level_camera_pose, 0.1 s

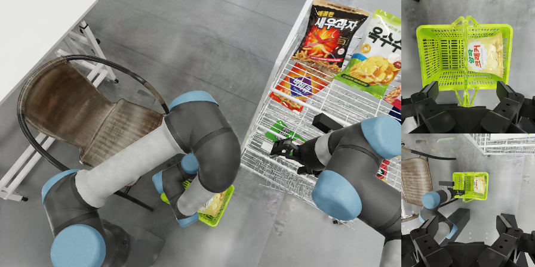R 235 695 205, -30 95 11, 85 32 -43, 85. L -20 1228 268, 4 100 -3, 88 -5 -48, 85. Camera 1656, 0 92 39, 100 0 0
R559674301470595511585532457085 L495807317504600497588495452085

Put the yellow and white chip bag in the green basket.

L495805317504600497588495452085
